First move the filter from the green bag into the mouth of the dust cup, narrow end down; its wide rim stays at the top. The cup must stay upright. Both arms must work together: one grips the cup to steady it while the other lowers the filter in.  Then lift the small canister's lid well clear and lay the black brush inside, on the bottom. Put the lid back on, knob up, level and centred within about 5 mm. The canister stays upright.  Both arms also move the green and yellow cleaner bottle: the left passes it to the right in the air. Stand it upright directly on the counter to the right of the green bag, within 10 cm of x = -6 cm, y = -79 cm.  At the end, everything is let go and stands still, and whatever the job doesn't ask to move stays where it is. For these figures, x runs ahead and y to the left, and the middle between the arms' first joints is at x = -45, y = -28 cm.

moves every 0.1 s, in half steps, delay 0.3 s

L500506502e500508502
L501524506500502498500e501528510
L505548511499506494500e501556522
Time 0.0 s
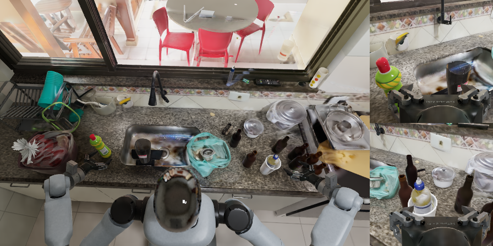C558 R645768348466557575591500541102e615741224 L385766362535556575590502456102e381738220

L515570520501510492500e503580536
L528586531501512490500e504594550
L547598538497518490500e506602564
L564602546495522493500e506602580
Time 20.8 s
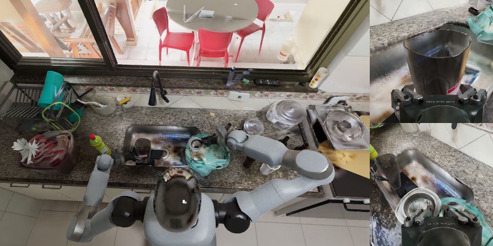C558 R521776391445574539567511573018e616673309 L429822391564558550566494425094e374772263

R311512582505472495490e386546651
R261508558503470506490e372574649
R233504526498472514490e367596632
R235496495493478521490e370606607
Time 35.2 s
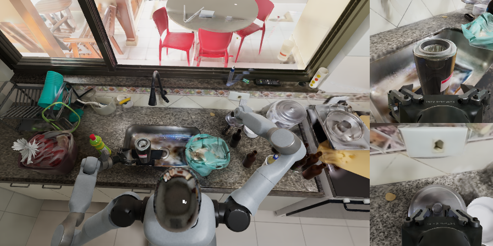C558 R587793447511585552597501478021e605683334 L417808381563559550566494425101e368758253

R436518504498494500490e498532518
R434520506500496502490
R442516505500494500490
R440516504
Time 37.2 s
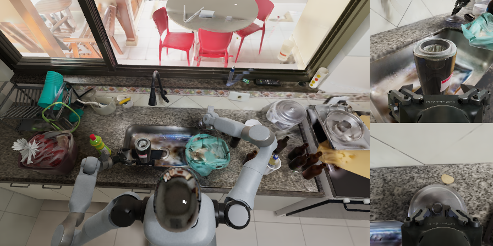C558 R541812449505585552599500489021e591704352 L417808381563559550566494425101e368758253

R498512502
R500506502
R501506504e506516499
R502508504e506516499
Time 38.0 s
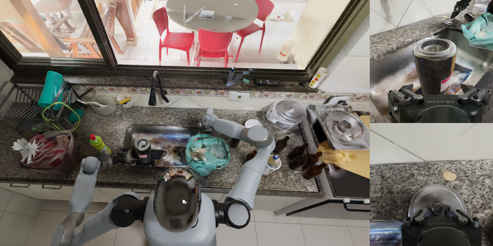C558 R540817450505585552599500489021e591708352 L417808381563559550566494425101e368758253

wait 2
R502502500500498500540
R502500498500498500540
R502482498500500500537
R500464498500500500518
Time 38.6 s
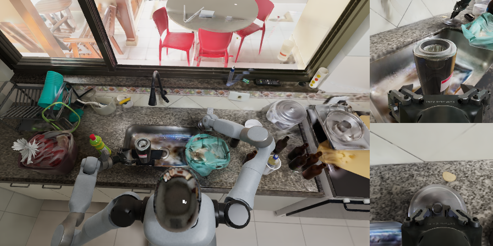C558 R541817450505585553599500489024e591708352 L417808381563559550566494425101e368758253

R496432497502498500506
R495410493
R493420491
R493440493
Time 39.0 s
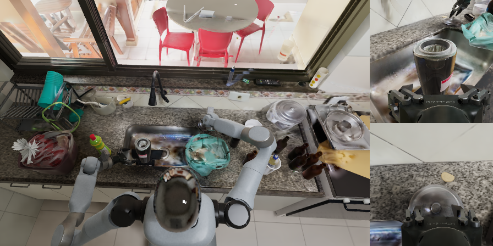C558 R542814449506585552599500489063e592706351 L417808381563559550566494425101e368758253

R497472492e515500490
R496486499e509508495
R496498499
hold
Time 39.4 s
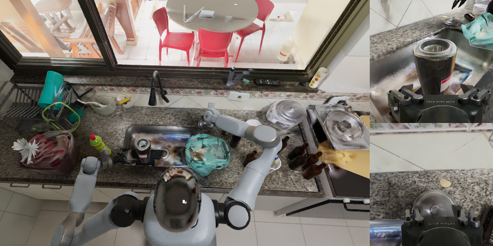C558 R541801447506585553599499490063e595700349 L417808381563559550566494425101e368758253

hold
hold
hold
hold
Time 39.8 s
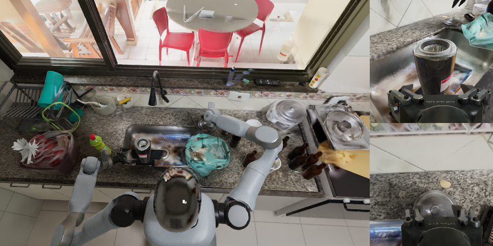C558 R541800447506585553599500490063e596701348 L417808381563559550566494425101e368758253

hold
R508500503498506500500e500504500
R532506502496518499500e500516502
R566516498493534495500e502530504
R589526483489546491500e503540506
R598532463483552490500e503548506
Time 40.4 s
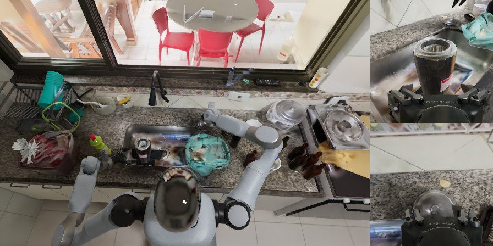C558 R542800447507585552599499487063e596702348 L417808381563559550566494425101e368758253

R594534446477552491500e504550503
R583532435475548493500e504546501
R563526440479538495500e504538499
R537518459486524498500e502524500
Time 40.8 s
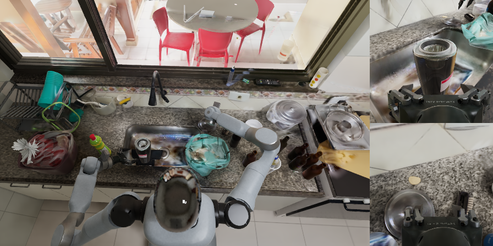C558 R560805441528588537590489457063e597709349 L417808381563559550566494425101e368758253

R514510482494510499500e500512500
R503502496
hold
hold
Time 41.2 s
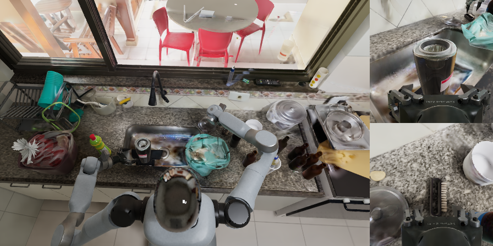C558 R571809431538591518578480440063e597715349 L417808381563559550566494425101e368758253

hold
R507508505
R513514510
R525524521
R527528525
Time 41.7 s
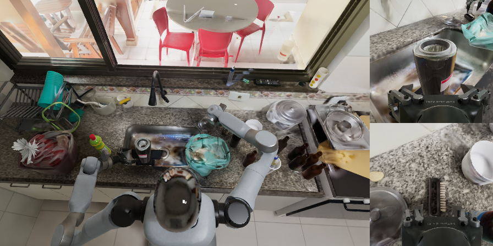C558 R571809431538591518577480440063e597716349 L417808381563559550566494425101e368758253

R522522517
R515520510
R511522509
R513524506
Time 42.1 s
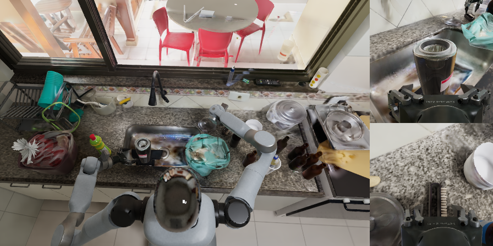C558 R575813435538591518577480440063e596718350 L417808381563559550566494425101e368758253

R511518505
R509514505
R504508503
R504510501
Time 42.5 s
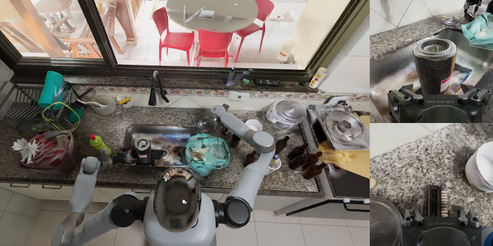C558 R578817436538591518577480440063e596719350 L417808381563559550566494425101e368758253

R502510502
R504514501
R504512503
R504510501
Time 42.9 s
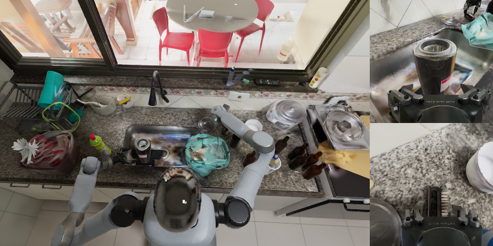C558 R579819437538591518577480440063e596720350 L417808381563559550566494425101e368758253

R502504502
hold
hold
hold
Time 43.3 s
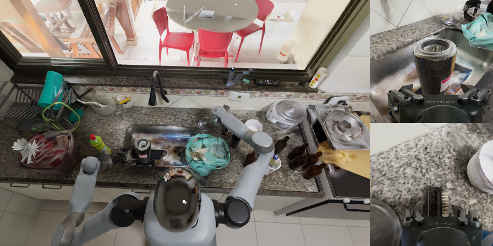C558 R579820437538591518577480440063e595721350 L417808381563559550566494425101e368758253

R500502502500500500460
R500502500500500500460
R500502498500502500467
R500502498500500500480
R500488502500500500481
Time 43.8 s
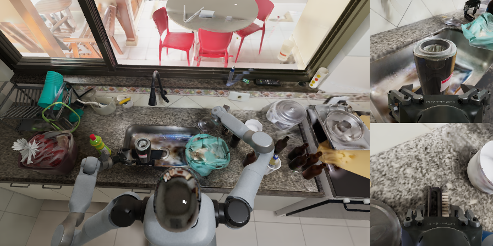C558 R579821437538591518577480440048e595721350 L417808381563559550566494425101e368758253

R502474504500500500481
R514440514
R525416523502500504490
R546408532505500505490
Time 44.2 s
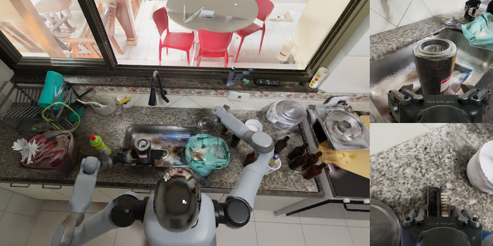C558 R579820437538591518577479440041e595721350 L417808381563559550566494425101e368758253

R565414532507502505490
R571436519509502507490
R572452509509500507490
R557470501505500505490
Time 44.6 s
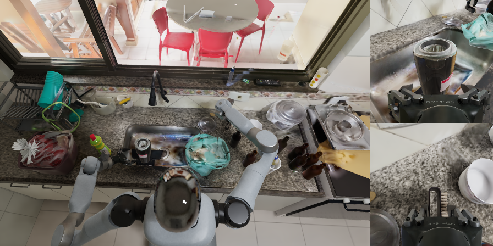C558 R585806441536591519578481441041e599715348 L417808381563559550566494425101e368758253

R554476497505500507490
R562476496507498507490
R564478494507500505490
R555484491507500507490
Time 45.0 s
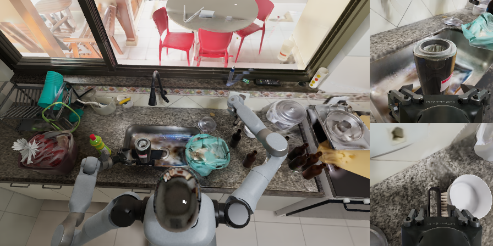C558 R597798442532592523579487441041e606712342 L417808381563559550566494425101e368758253

R555486489507500507490
R547488490504502503490
R535492490504500503490
R531496488504498503490
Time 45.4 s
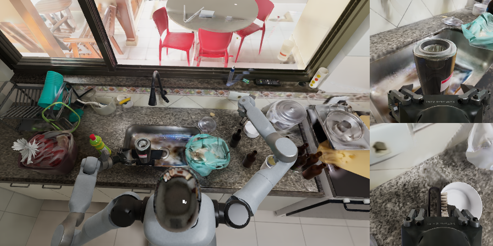C558 R609796441527592527580493441041e613711335 L417808381563559550566494425101e368758253

R538496485
R529496490504500503490
R521496493
R523496491
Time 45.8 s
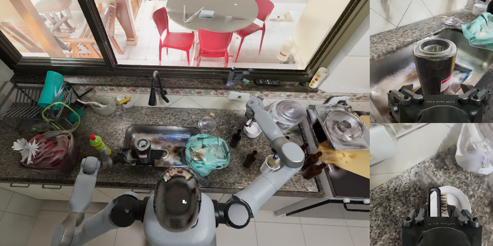C558 R617795438525592529581496441041e618711329 L417808381563559550566494425101e368758253

R515494494
R514494496
R510494497502500502490
R510496497
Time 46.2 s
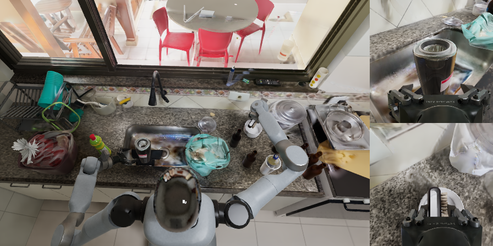C558 R621795437524592530581498441041e621711326 L417808381563559550566494425101e368758253

R514496496
R512496497
R510496499502500502490
R506496499
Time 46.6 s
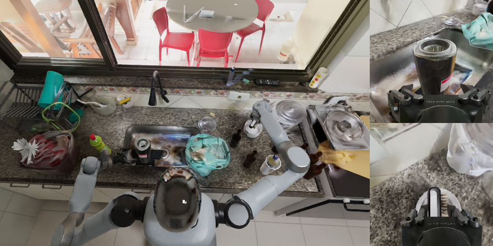C558 R623795436523592531581499441041e622711324 L417808381563559550566494425101e368758253

R504494499
R500494500
R500494502
R500494502
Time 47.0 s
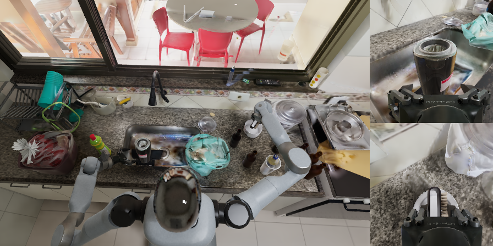C558 R625795435522592531581500441041e623712323 L417808381563559550566494425101e368758253

R502496502
hold
hold
hold
hold
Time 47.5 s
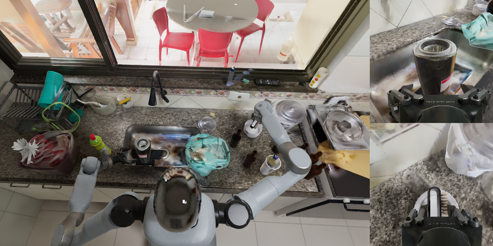C558 R624795435522592531581500441041e623712323 L417808381563559550566494425101e368758253

R500512500
R500524500
R501548496
R501562494
R501568494
R499562496
R499544496e491496511
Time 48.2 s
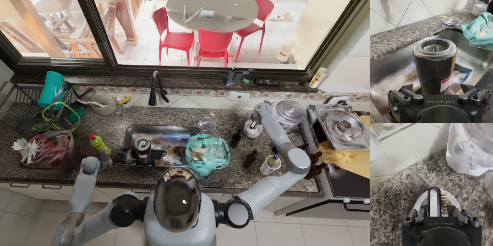C558 R625800436522592532581501441041e623713323 L417808381563559550566494425101e368758253

R499536496e491490511
R500528500
R500528500
R500528498
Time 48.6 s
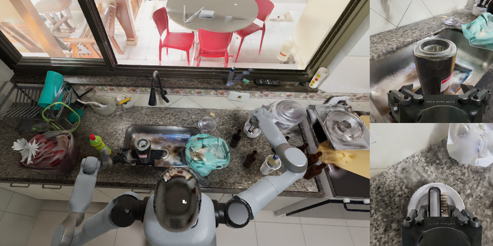C558 R625810435522592532581501441041e622715325 L417808381563559550566494425101e368758253

R500524498
R500520498
R500518498e493490509
R500518498e491488511
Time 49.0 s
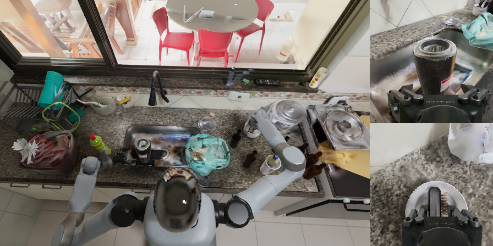C558 R625814435522592532581501441041e621715326 L417808381563559550566494425101e368758253

R500514500
R500512502
R498510500
R500508498
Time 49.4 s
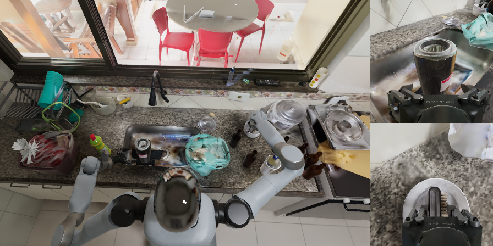C558 R625818435522592532581501441041e620715327 L417808381563559550566494425101e368758253

R498504498
R498504498
R498504498
R498504498
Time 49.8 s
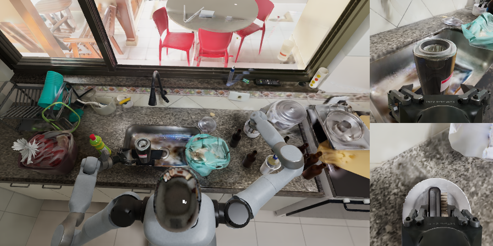C558 R625818435522592532581501441041e620715328 L417808381563559550566494425101e368758253

hold
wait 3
R500500500500500500514
R500500500500500500512
R500500500500500500510
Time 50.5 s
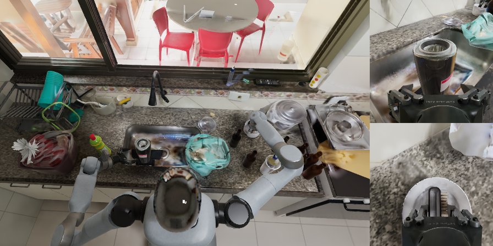C558 R625819435522592532581500441041e620715328 L417808381563559550566494425101e368758253

hold
R500482500
R500468500
R498434502
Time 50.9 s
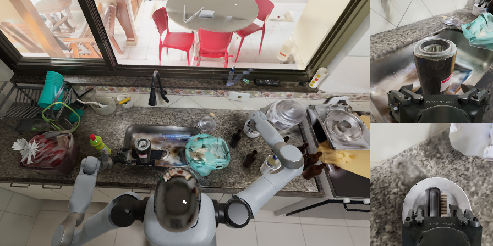C558 R625819435522592532581500441051e620715328 L417808381563559550566494425101e368758253

R500412502
R497400510
R496402513
R494426515
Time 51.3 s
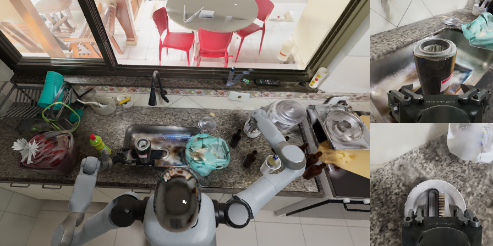C558 R625811434523592530581499441052e620712327 L417808381563559550566494425101e368758253

R496446515
R497474508
R499486506
R500494502
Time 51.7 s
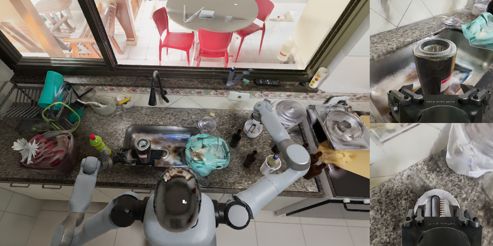C558 R624795436523592531581500441052e621706325 L417808381563559550566494425101e368758253

R500496502
R500496502
hold
hold
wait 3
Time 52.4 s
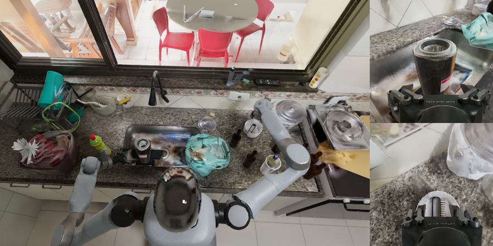C558 R624793437523592531581500441052e620705326 L417808381563559550566494425101e368758253

R460504517502494498500e490494513
R357518550508476497500e460480549
R229538571513454494500e418462587
R297532540507464495500e438472564
R276544512507458493500e420468567
R248554500513454492500e392458574
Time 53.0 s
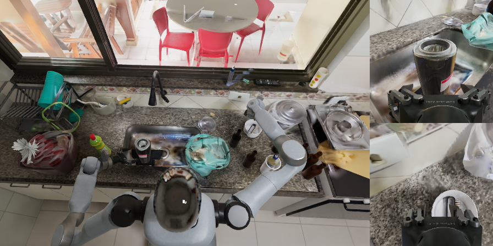C558 R606794445520590538586502449052e615703331 L417808381563559550566494425101e368758253

R286548481503458496500e413470559
R352544464503468494500e428476539
R402532478507478495500e443480527
R418528470500480498500e460490519
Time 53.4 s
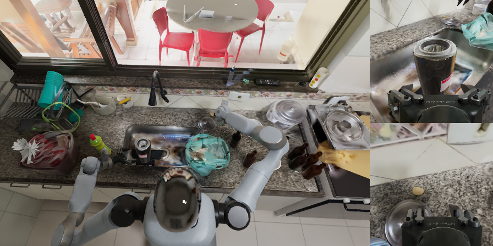C558 R557803449510586550597502477052e598696345 L417808381563559550566494425101e368758253

R491508489
R506500501
hold
R504502499
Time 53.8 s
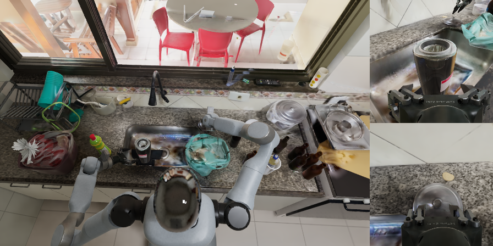C558 R540808445504585553600501490052e588693350 L417808381563559550566494425101e368758253

hold
hold
hold
hold
R501512504500500500494
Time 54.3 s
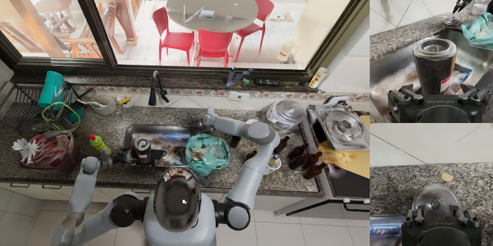C558 R540808445505585553600501490052e588693350 L417808381563559550566494425101e368758253

R501522508500500500494
R502530512
R500528514e507546509
R500526514e511550507
R499522510
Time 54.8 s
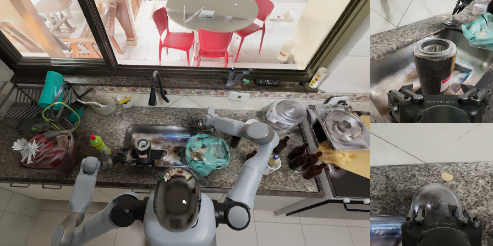C558 R541810446505585553600501490047e588695351 L417808381563559550566494425101e368758253

R499514510
R499510510
R495510509e502526504
R497510508e504528501
